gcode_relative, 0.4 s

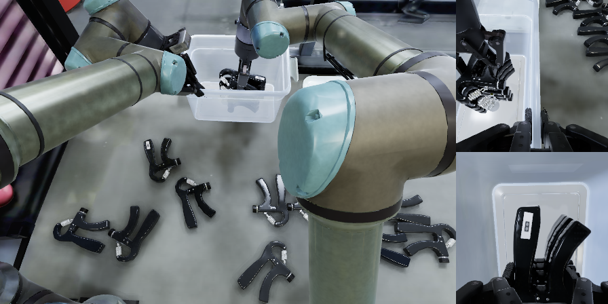R 698 9 95, -1 13 -99, -100 4 1, 61. L 581 122 174, -1 -53 -85, -100 0 0, 12. Camera 75 1 765, 47 5 -88, 5 -100 -2

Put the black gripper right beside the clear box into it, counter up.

T1 G91 G1 X0.1 Y0.2 Z-4.0 A0.0 B0.0 C0.0 S20.6
T2 G91 G1 X0.0 Y0.0 Z0.0 A0.0 B0.0 C0.0 S0.1
